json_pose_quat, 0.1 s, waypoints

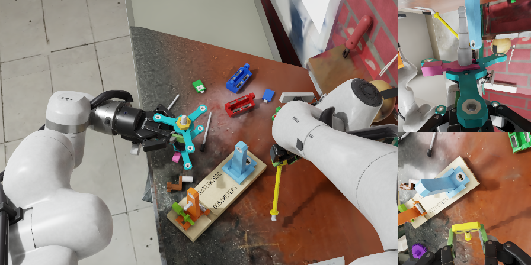R 466 -272 185, 15 28 -95, 5 -96 -27, 40. L 581 -46 219, -50 -87 0, 87 -50 -1, 22. Camera 2 62 1208, 50 -13 -86, -25 -97 0
{"right": {"position": [0.466, -0.272, 0.185], "rotation": [0.138, -0.987, -0.013, -0.077], "gripper": 0.040}, "left": {"position": [0.581, -0.046, 0.219], "rotation": [0.353, 0.611, 0.355, -0.614], "gripper": 0.022}}

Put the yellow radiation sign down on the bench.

{"right": {"position": [0.447, -0.266, 0.163], "rotation": [0.142, -0.989, 0.040, -0.013], "gripper": 0.000}, "left": {"rotation": [0.356, 0.612, 0.353, -0.612], "gripper": 0.000}}
